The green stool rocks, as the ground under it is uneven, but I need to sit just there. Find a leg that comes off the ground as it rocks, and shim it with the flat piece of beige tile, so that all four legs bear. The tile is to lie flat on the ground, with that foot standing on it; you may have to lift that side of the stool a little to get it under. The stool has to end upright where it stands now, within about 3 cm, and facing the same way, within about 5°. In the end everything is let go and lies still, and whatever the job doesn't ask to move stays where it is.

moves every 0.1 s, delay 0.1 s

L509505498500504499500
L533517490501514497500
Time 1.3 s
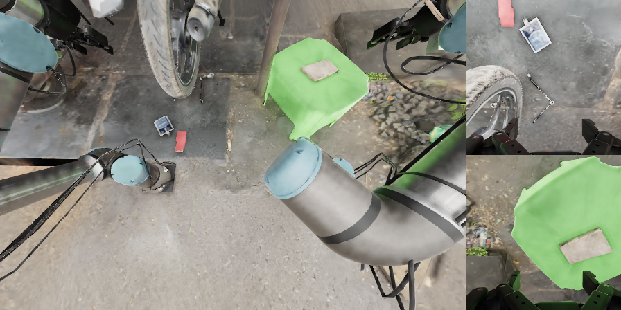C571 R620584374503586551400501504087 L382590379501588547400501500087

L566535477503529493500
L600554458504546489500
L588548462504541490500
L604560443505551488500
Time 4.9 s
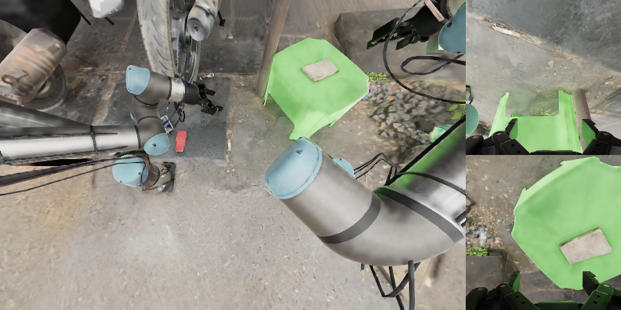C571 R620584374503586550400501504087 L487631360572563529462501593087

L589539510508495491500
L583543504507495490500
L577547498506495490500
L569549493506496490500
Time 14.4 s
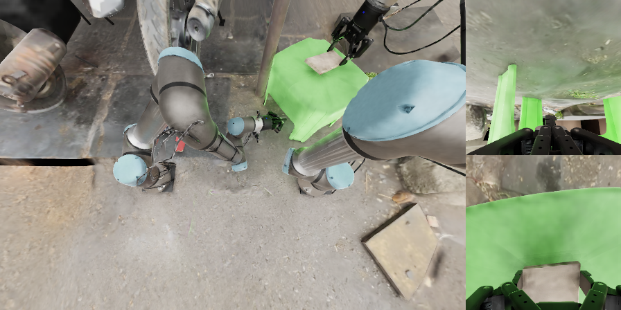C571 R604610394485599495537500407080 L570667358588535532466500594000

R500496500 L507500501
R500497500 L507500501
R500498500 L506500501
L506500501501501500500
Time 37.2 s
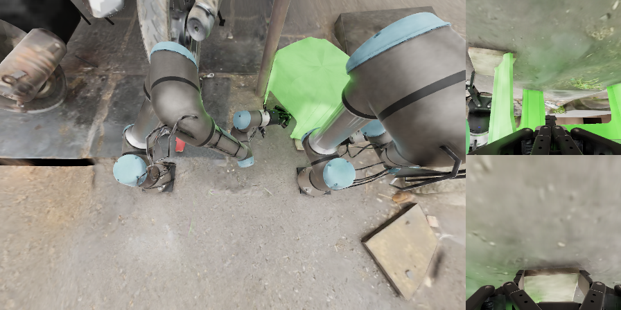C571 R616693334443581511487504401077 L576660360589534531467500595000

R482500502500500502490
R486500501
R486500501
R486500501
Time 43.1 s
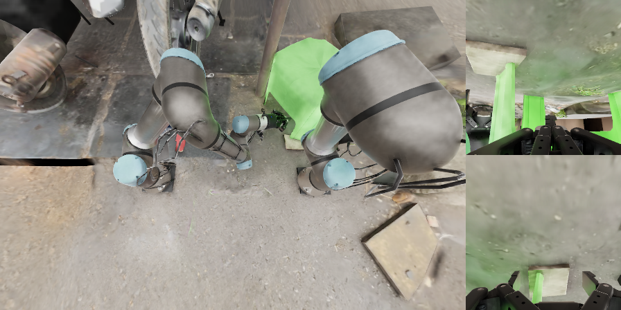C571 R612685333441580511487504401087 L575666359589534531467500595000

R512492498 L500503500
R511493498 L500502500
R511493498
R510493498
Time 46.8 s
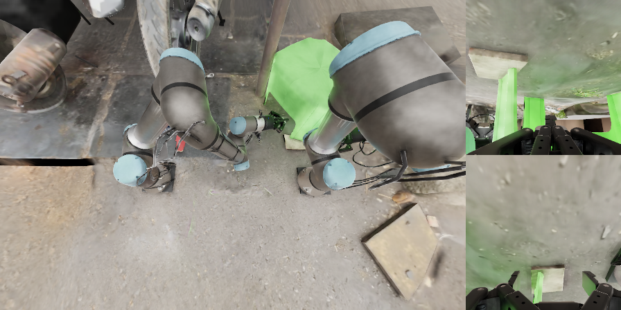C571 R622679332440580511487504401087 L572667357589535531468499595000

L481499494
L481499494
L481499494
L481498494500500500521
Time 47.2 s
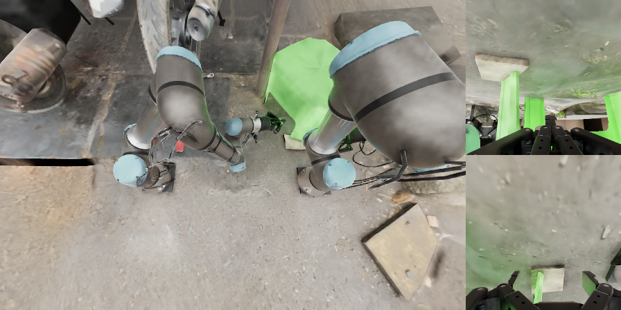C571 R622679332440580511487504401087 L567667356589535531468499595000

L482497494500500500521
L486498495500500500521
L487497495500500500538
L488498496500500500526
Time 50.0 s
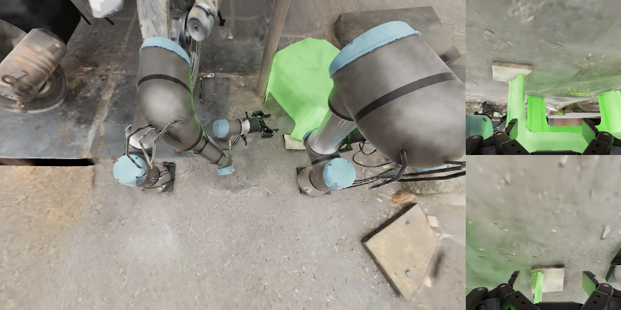C571 R622679332440580511487504401087 L554663351589534530468500595088

hold
hold
hold
hold
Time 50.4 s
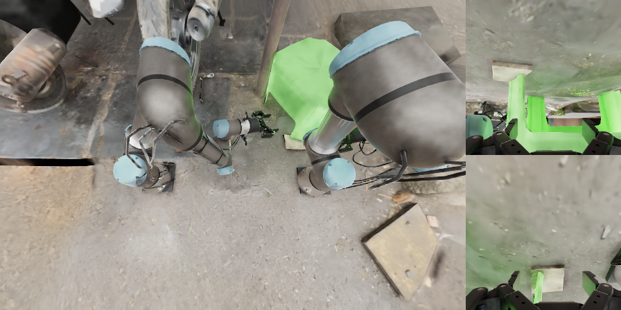C571 R622679332440580511487504401087 L554663351589534530468500595088

hold
hold
hold
hold
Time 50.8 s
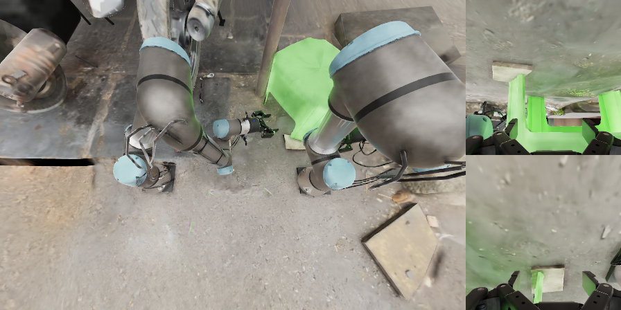C571 R622679332440580511487504401087 L554663351589534530468500595088

done
